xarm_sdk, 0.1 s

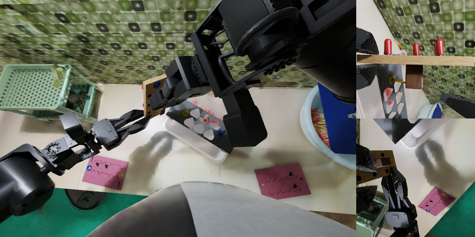R 261 119 284, -10 58 -81, -41 72 56, 23. L 269 189 161, 58 -72 -38, -76 -65 8, 14. Camera 144 44 607, 26 8 -96, 6 -100 -6
right.set_servo_cartesian([260.8, 118.6, 283.6, 145.2, 9.6, -157.0])
right.set_gripper_position(209)
left.set_servo_cartesian([269.2, 189.5, 160.6, 168.4, -67.2, -38.6])
left.set_gripper_position(129)

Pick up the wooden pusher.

right.set_servo_cartesian([285.1, 118.7, 291.6, 155.4, 20.1, -150.4])
right.set_gripper_position(213)
left.set_servo_cartesian([269.2, 189.5, 160.5, 168.6, -67.1, -38.8])
left.set_gripper_position(0)
